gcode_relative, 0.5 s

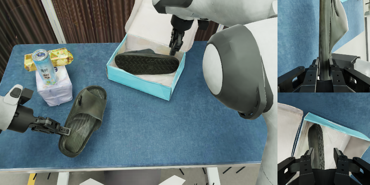R 624 -90 164, -11 13 -99, -99 -2 11, 40. L 265 258 134, 3 -75 -66, -13 -66 74, 15. Camera 3 -7 821, 53 4 -85, 8 -100 0

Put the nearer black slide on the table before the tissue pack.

T1 G91 G1 X17.5 Y16.6 Z-6.6 A-2.6 B1.9 C2.8 S39.9
T2 G91 G1 X-12.0 Y6.0 Z-35.6 A-1.7 B2.0 C3.9 S0.2
